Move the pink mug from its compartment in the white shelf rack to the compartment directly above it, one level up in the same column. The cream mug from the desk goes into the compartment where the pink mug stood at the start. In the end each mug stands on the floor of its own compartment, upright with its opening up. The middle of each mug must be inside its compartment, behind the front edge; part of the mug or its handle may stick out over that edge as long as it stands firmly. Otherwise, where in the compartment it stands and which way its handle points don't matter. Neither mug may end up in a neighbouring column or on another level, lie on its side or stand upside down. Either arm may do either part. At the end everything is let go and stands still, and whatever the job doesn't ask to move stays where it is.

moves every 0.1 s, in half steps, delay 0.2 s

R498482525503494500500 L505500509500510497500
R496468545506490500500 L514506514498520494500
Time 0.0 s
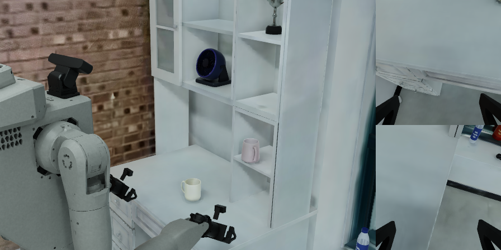C520 R538768644556560557577486438089e435738533 L426768733545562564574514434089e332737615 E500536

R499468543506490500500 L507504520499516496500
R505464543507492499500 L504500523500512497500
R504462546506490500500 L510500515500516494500
R501458554506488500500 L514502514499518493500
R502466540506490500500 L511504509499512498500
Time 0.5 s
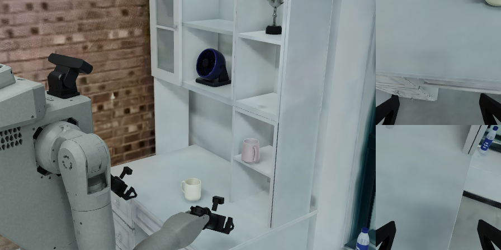C520 R536760655550558565583490445089e439737537 L428768737557560557565510424089e328736623 E500536

R505468537506492500500 L506502513499510498500
R499468545506490500500 L513502513499514496500
R499462555507488499500 L516504513499518493500
R502466543506490500500 L506504513500512497500
R507466539506492500500 L506502513500510497500
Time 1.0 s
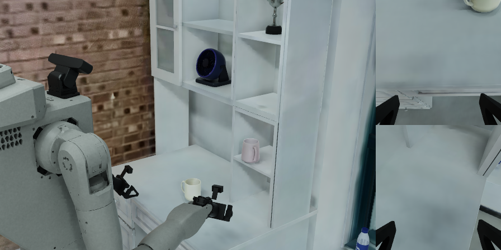C520 R534752668542554573588493454089e445736543 L430769740566558548554508416089e325734630 E500536

R503464544506490500500 L513502510498514494500
R501462554507488499500 L516504513498518494500
R501466541507492499500 L510504512500512497500
R505466540506492500500 L506500516500510497500
R501466548506488500500 L512502511498514494500
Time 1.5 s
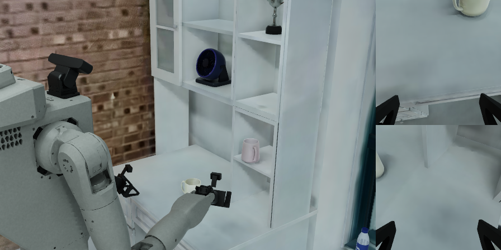C520 R532741681535549580592495462089e452734550 L431769744572556540545506411089e323732638 E500536

R501462557506488500500 L516504513498518494500
R505464540507492499500 L509502514500512497500
R505462540507492499500 L507500515500510497500
R499462548507488502500 L512502511499514496500
R498462557507488502500 L514506514498518494500
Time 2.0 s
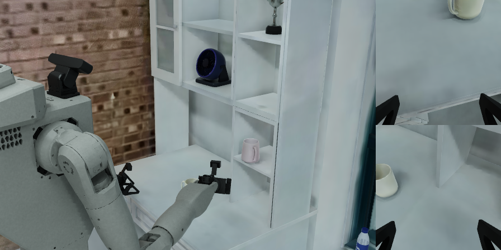C520 R532732692528544586596496471089e459731558 L433768748579553532535504406089e323729646 E500536

R505464540506492500500 L509502514499512496500
R504460539506492500500 L508498516500510497500
R500458544507490502500 L515500511499514496500
R500456552508488501500 L516504513498518494500
R502462540507492499500 L510500515499510496500
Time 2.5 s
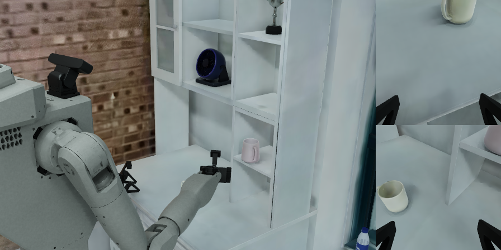C520 R531725703518541590598498481089e464726565 L435769750584550520522502402089e325726653 E500536

R502456537506492500500 L508498516500510497500
R498456541507488502500 L513502510499514496500
R498460541507488502500 L513504510499514496500
R503456534506492500500 L512498514499510496500
R501474520 L508500506499506498500
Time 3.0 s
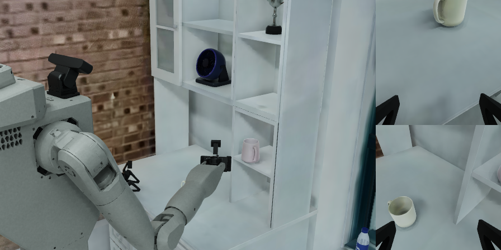C520 R530715714508535593600499491089e470722572 L436769754588547510511501401089e329723660 E500536

R500482516503498500500 L509502505499508496500
R497484515504496502500 L510504502499510496500
R497488515503496503500 L509506505499508498500
R500486513501496502500 L511500504499506498500
R500482513 L513500503499506498500
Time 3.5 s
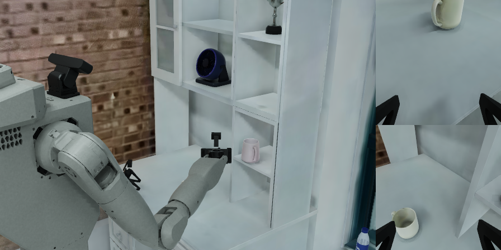C520 R530709718505533594600499495089e473718576 L437769757589545504505501400089e332721664 E500536

R502484512503498500500 L511502501499506498500
R502490509 L510504499499506498500
R499492508503498503500 L510504499500506497500
R498494507 L509502498
R500498506 L509504495
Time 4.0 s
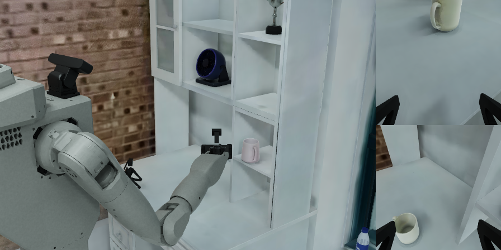C520 R530705721503531595600498498089e474716579 L437769759590544500499501400089e335719667 E500536

L508506491
L508504491
L508504491
L506502495
L505502496
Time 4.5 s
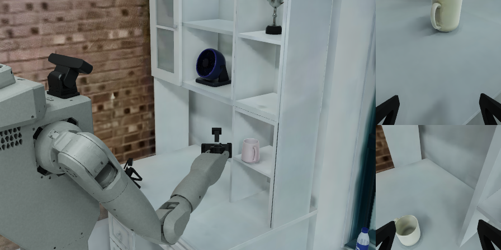C520 R530704721502531595600499498089e475716580 L437769759590544500499501400089e336719668 E500536

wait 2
B504500495
B509500490
B513500486
B516500483
B517500482
B517500482
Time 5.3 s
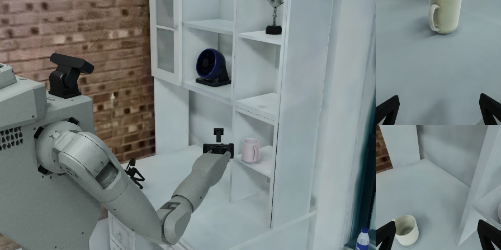C520 R533704720503531595600500497089e475716580 L442769759590544498497501400089e338719670 E500536

B517500482
B517500482
B517500482
B517500482
B517500482
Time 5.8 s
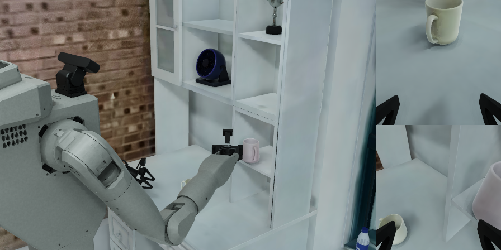C520 R543704717508531595600500492089e479716579 L454769760590544493492501400089e346719676 E500536

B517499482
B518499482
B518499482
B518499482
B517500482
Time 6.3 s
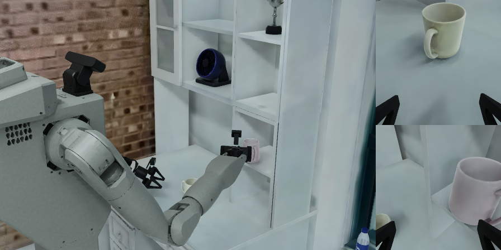C520 R554704713513531594599500487089e483716579 L468769760589544489487501401089e356719682 E500536

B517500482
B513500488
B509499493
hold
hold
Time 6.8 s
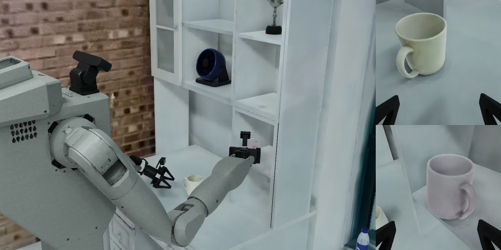C520 R563704709517531594598500482089e486716578 L479769760589544485483501402089e363719687 E500536

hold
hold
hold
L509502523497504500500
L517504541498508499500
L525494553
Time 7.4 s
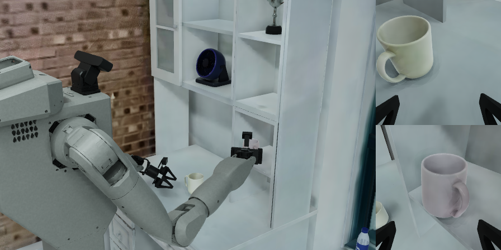C520 R564704709517531594598500482089e487716578 L480770760588544482480500402089e367718689 E500536

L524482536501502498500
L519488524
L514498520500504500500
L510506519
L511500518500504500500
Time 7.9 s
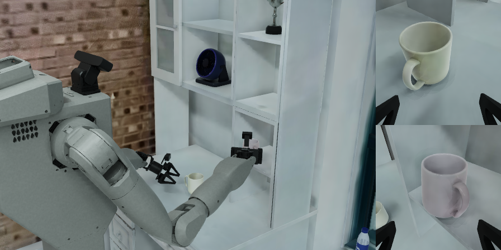C520 R564704709517531594598500482089e487716578 L484769770588543480478500402089e378711695 E500536

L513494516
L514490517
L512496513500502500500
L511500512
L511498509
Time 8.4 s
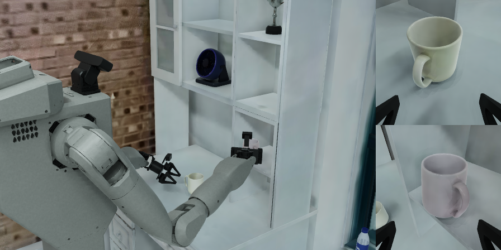C520 R564704709517531594598500482089e487716578 L485770774587544478476500403089e385706698 E500536

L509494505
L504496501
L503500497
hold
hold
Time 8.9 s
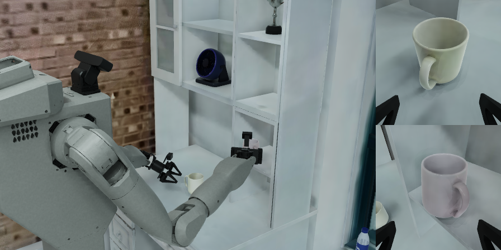C520 R564704709517531594598500482089e488715579 L486770775587544478476500403089e391703700 E500536

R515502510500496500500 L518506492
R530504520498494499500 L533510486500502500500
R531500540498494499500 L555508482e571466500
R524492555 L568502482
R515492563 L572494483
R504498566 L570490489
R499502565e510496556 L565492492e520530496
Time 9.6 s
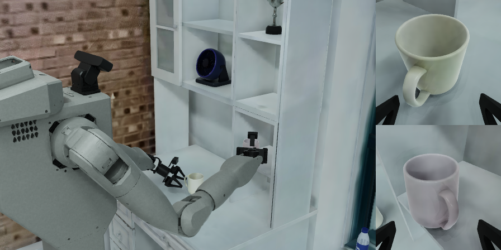C520 R571707716514532594599500485089e492710585 L494774771587544477474500403089e401699699 E500536

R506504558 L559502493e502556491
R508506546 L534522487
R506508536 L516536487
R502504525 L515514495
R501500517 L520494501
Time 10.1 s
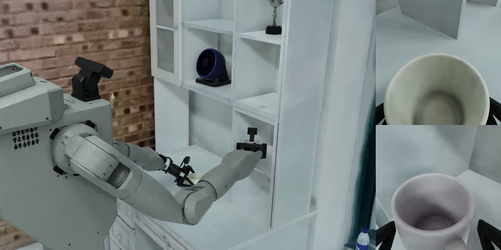C520 R571707729513532594599500486089e494706596 L508773768587544477474500403089e410698698 E500536

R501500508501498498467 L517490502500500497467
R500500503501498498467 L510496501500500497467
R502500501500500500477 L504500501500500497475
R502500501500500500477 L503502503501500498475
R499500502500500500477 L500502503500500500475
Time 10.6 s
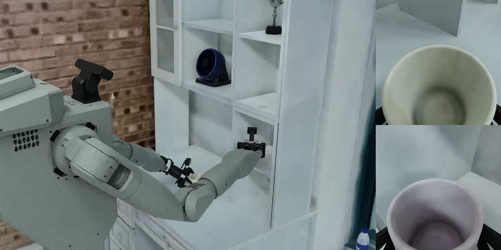C520 R572708732513531594599500486080e494705599 L509774767587544477474500403082e414696699 E500536

R498484499 L503490503
R498486499 L503482500
R498474499 L503466497e417580489
R485470487e497518485 L510452485500498500490e388610477
R485476490 L513446479501496496490e389608476
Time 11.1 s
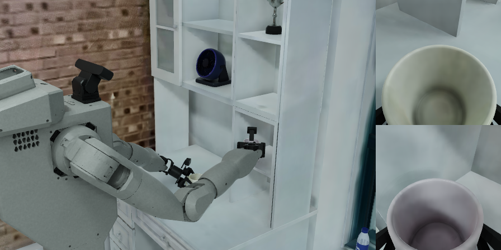C520 R571707731513533594599500486080e494706598 L510773767586545476474499403082e411699698 E500536

R479480485 L504446461501494498490e387604469
R487488481 L500454463501494498490e410580473
R472486468 L510446448500492497490e422570468
R461484459 L523434443501492496490e439558466
R453486454 L524438444501494496490
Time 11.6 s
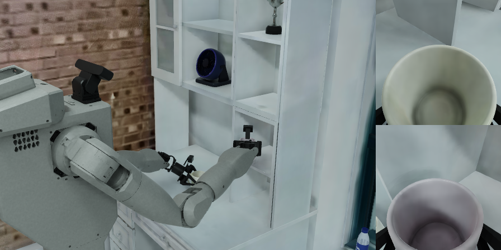C520 R566705728512533593599500487080e492710595 L512766761587546480478499403082e397713693 E500536

R455490454 L523444449501494496490
R455486454 L523446449500492494490
R458482456 L524446447500492494490
R467458464 L529434438500492494490
R474438472 L533424431500490497490
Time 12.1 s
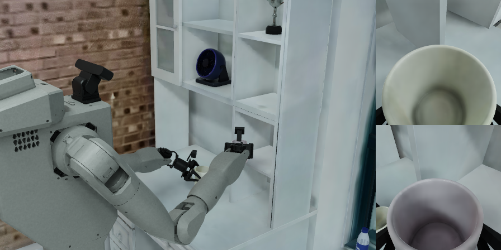C520 R554703717512533594599500487080e487720585 L517753748588546488486500401082e387724685 E500536

R487418484 L528418440501492496490
R497410495505500497490 L523420454500494494490
R503438500 L513450482501496496490
R504462501505500497490 L504476498
R503482500 L499492504
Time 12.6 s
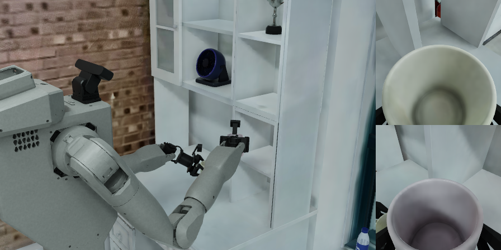C520 R550690713513534593599500486080e487721582 L524738734589545493493499400082e386728679 E500536

R500490500 L499492507
R500490500 L500490506
R500490500 L500488506
R500492500 L502490504
R501494498 L502492504
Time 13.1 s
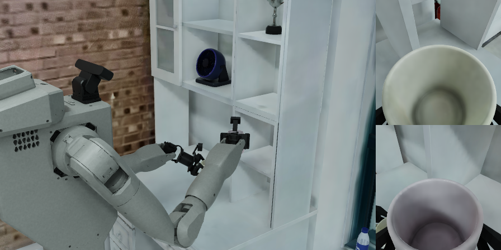C520 R551689713513533594599500486080e488720583 L524738735589545493493499400082e386728678 E500536

L502496501
L502496501
hold
hold
hold
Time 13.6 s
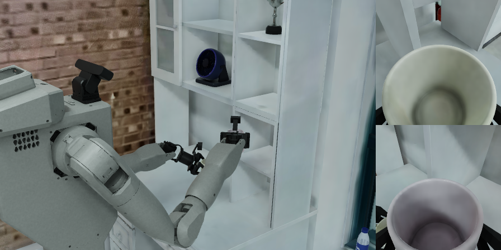C520 R551688713513532594599500486080e488720583 L524737735589544494493500400082e386728678 E500536

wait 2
R501472498500506500490 L516484482498496499490
R503442497500510500490 L530466465498492499490
R501404498501514498490 L547446443500488500490
R497380503503516497490 L561438420498488499490
R493374505504518498490 L566434414498488499490
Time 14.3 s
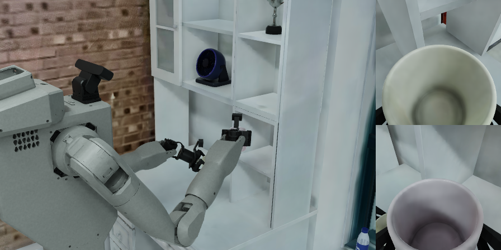C520 R553680711520534592598500479080e490718584 L527731733590545500500501400082e389729675 E500536

R492378503503518500490 L566434414498488499490
R502382491497520497490e655390427 L563430420500486500490
R529368475494530498490e655368433 L563428420500486497490
R536344470495534496490e641352455 L570432431500486497490
R522328474497532497490e622346478 L579440439498486499490
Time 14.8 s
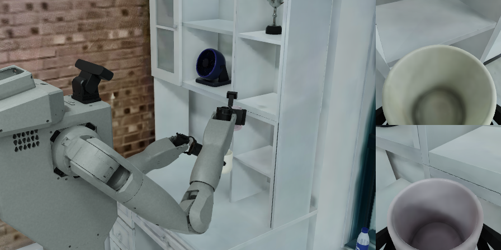C520 R549660714528531591595502470080e501708585 L540716717589545512513501401082e402729664 E500536

R532342488498530496490e591360505 L581458464500492500490
R540360500498528496490e565374522 L582472481e560460512
R537400500498522496490e548402515 L552488495e531472529
R552438516498514496490e540414508 L543500524
R566472528 L551506539
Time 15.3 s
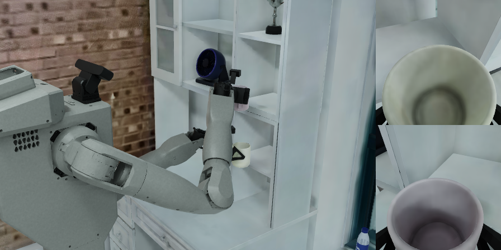C520 R554635712544532584589501454080e518687582 L559704706589543516519498402082e419723656 E500536

R559494517 L543510524
R558512518e519458493 L547498516e528466529
R554516533e521450497 L563496512e538454533
R544500522 L547500516
R561488515503506497490 L544496525
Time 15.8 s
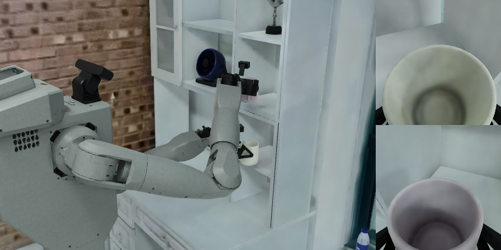C520 R565633721545533583588500453080e524672584 L571706713588544517520499402082e427714663 E500536

R559496529 L557498525
R546506523e508462509 L546504513
R537512524e505466510 L546496508e530454523
R538506527 L552500513e535444524
R543506518 L538514520
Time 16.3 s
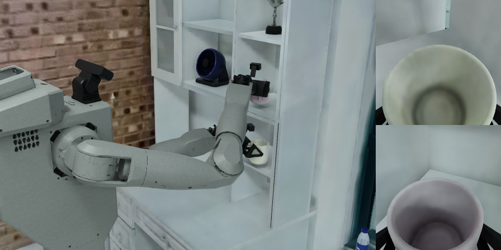C520 R576635726546532583587500451080e526664586 L582705719589543518521499402082e435703668 E500536

R528516511 L520516523
R506522508 L510520503
R499522507 L505526494
R500516503498500499514e504498495 L503516490500502500514e495502509
R502512501498500499511e507492492 L502512491500502500509e494502513
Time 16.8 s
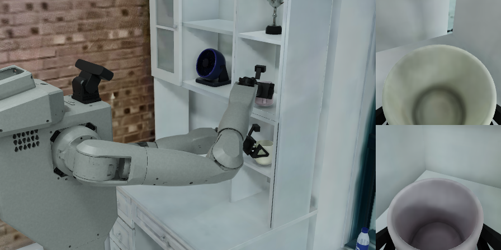C520 R583637728548531582586500449080e526661588 L587709723588543519521500402082e439696670 E500536

R501502498498500499509 L500508497502502501508
R504506495 L495514503
R499514483 L480522496
R491520474 L466528494500500506500
R484514457 L451526492
